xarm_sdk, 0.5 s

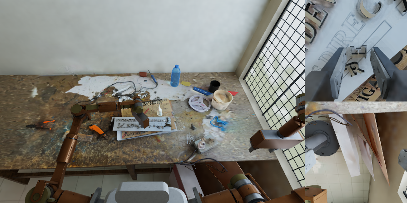R 196 -532 333, -1 2 -100, -1 -100 -2, 84. L 504 63 45, -3 -2 -100, -79 -61 3, 22. Camera -85 -40 1053, 63 1 -78, 0 -100 -2
right.set_servo_cartesian([196.0, -531.7, 332.9, -178.9, 0.8, -0.5])
right.set_gripper_position(846)
left.set_servo_cartesian([504.4, 62.6, 44.8, 178.0, 0.3, -52.5])
left.set_gripper_position(226)

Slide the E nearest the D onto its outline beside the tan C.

right.set_servo_cartesian([196.1, -531.6, 333.1, -178.9, 0.8, -0.5])
left.set_servo_cartesian([502.7, 61.9, 41.4, 178.0, 0.4, -51.8])
left.set_gripper_position(224)
